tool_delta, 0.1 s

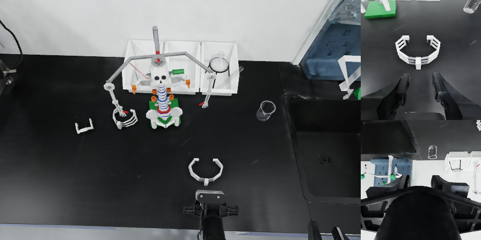R 320 571 27, 18 50 85, -98 3 19, 33. L 94 783 144, 5 65 76, 100 -1 -6, 35. Camera 839, 0 88 47, 100 0 0

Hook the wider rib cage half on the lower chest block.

R500500500500500500501 L500497500502501500499
